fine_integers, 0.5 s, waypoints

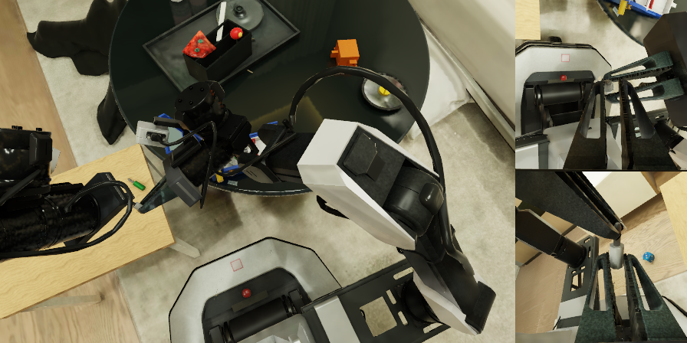R 332 83 260, -25 95 -18, 72 6 -69, 9. L 340 102 285, 24 -41 -88, 15 -88 46, 12. Camera 157 -33 742, 31 -13 -94, -39 -92 0
33193,8250,26036,-15270,-8886,-3888,927,33974,10226,28485,26569,2846,2737,1207

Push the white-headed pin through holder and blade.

33239,8280,26155,-15155,-8902,-3993,0,33765,11057,29694,26525,2779,2736,1148
